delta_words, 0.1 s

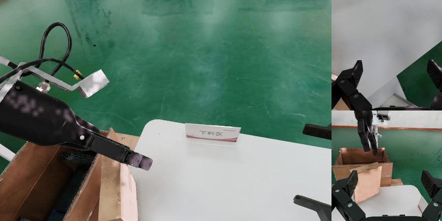R 144 259 118, -88 14 45, 44 -8 89, 97. L -92 350 177, 65 76 -2, 61 -55 -57, 97. Camera 724, -9 76 64, 99 11 0

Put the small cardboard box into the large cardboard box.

L left 17 down 12 away 5 tipnear 4 ccw 5 tipleft 7
